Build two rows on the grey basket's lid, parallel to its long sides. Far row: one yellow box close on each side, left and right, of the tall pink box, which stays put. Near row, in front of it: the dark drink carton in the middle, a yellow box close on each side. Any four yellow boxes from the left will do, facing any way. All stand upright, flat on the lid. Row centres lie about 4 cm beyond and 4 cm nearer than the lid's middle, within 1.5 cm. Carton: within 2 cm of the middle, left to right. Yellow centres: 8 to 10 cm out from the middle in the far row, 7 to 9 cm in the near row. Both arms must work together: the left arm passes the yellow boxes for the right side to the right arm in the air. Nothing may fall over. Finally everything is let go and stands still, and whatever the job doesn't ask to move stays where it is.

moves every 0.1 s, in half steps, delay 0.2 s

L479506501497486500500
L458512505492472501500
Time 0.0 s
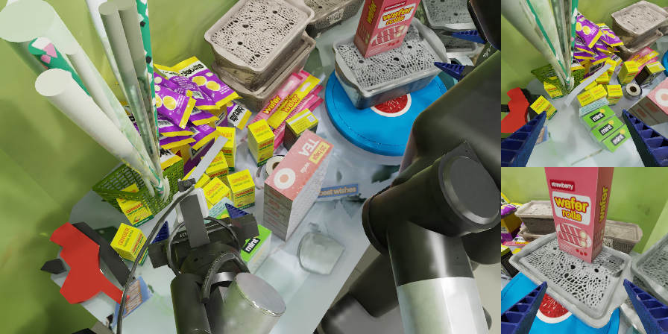C563 R616707435420529553555497584103e706644354 L477677316474559576595501531104e551634230

L444528509488468503500
L434540509486464504500
L437560512491466493488
L440574514495472483488
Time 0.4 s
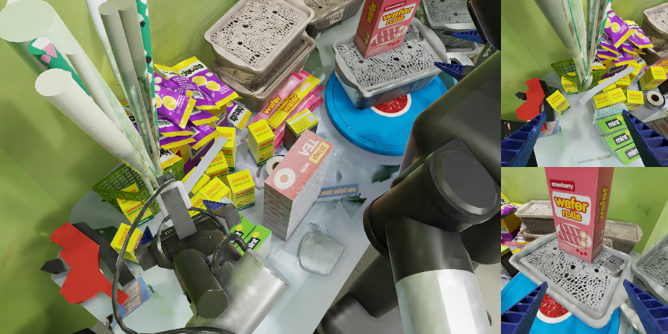C563 R616707435420529553555497584103e706644354 L466680316457563565585505552104e546626232

L437580509497472485486
L437582509497470488491
L436586513497468490488
L435590515497466495492
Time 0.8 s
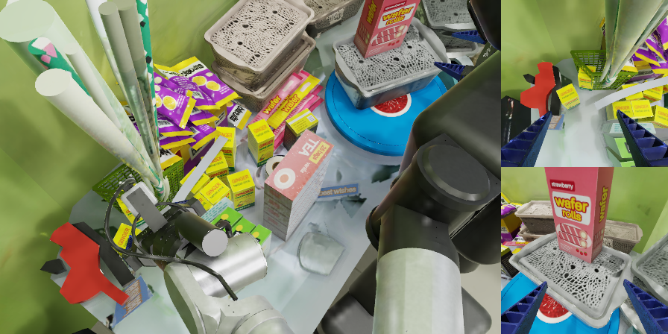C563 R616707435420529553555497584103e706644354 L451697319448570550569499573085e525618240

L439586516497466498491
L443582514497468500494
L454568510497476500500
L472538503497488500500
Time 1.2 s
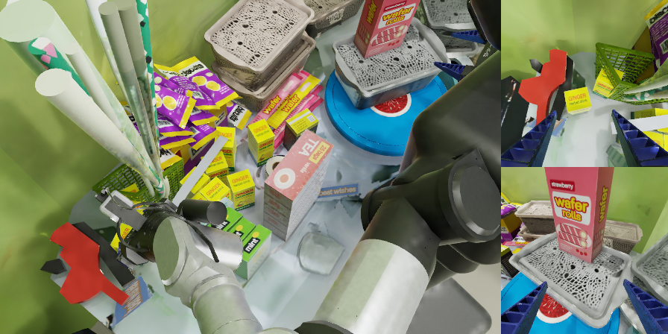C563 R616707435420529553555497584103e706644354 L438716322439572534547498588073e508626250

L469534504496486502500
L465544505499482502500
L467548512500484500500
L480526509501490498500
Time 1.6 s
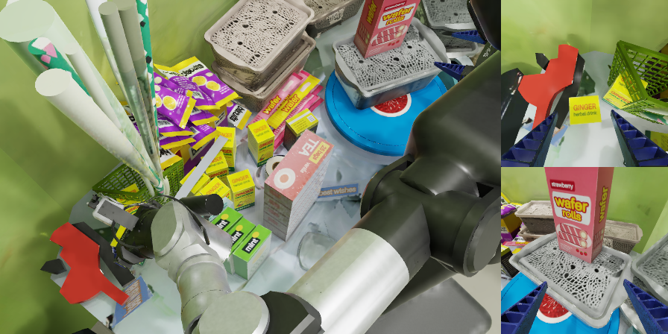C563 R616707435420529553555497584103e706644354 L432724322436572526538500592073e501631257

L493504505
hold
hold
hold
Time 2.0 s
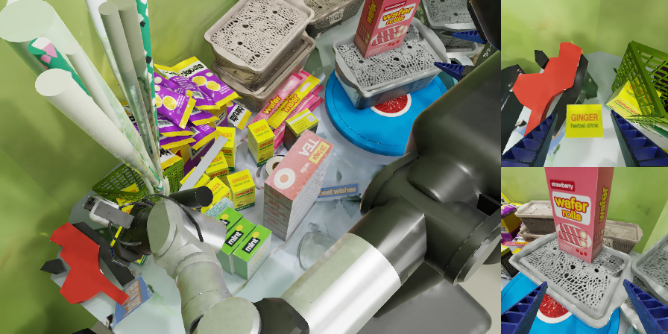C563 R616707435420529553555497584103e706644354 L429728323435572523533500594073e500643258

hold
L501516498
L504532498
L504540498
L501540498
L498534499
L500530500
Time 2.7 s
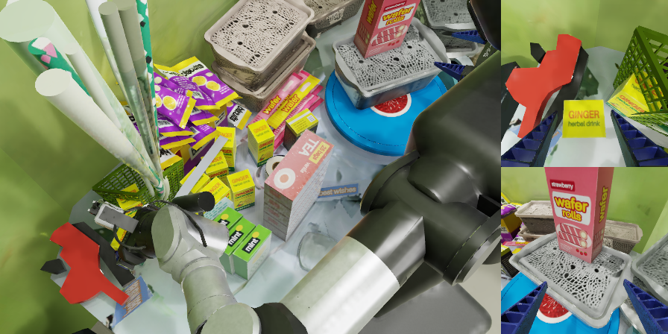C563 R616707435420529553555497584103e706644354 L429735323435572523533500594073e501648258

L499514502500500503470
L499504502500500500470
L500500500500500500483
L500500500500500500489
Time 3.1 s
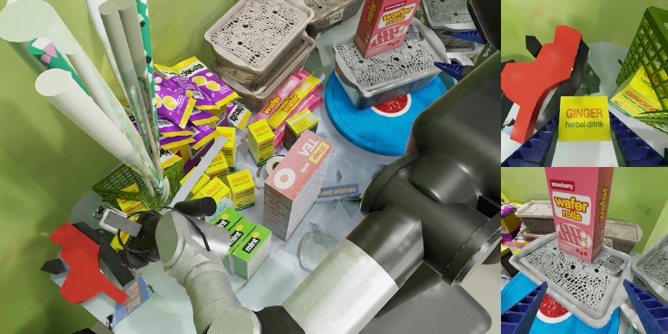C563 R616707435420529553555497584103e706644354 L429739323434572523533500595054e502653258

L500500500500500500489
L499500502500500500489
hold
hold
hold
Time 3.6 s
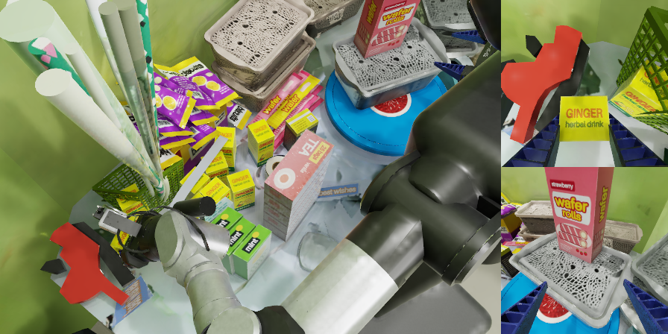C563 R616707435420529553555497584103e706644354 L429739323434572523533500595054e503653258

hold
L516484492
L532470485
L540430478497498495490
L545402475493496489490
L528398487493498492490
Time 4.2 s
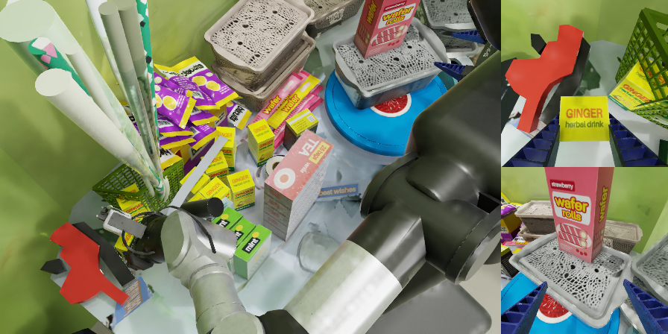C563 R616707435420529553555497584103e706644354 L434735320435573521531500595054e503647256

L520420491495498491490
L524410496499504489490
L515436497499504494490
L517422498504502495490
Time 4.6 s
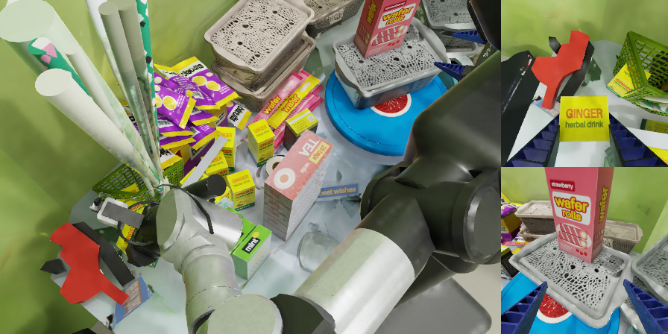C563 R616707435420529553555497584103e706644354 L441716317441579517530501595054e504626254

L565410508517522491490
L591398526535536495490
L610430541538546500490
L611446563541556507490
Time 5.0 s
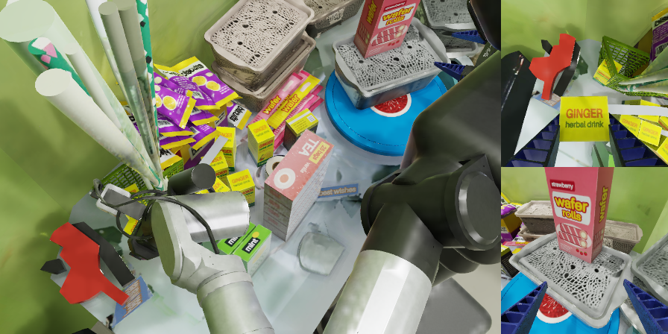C563 R616707435420529553555497584103e706644354 L451699318450581531541491591054e517631242

L605468583531560509490
L589474596523560516490
L588482611518562516490
L581486613513560516490
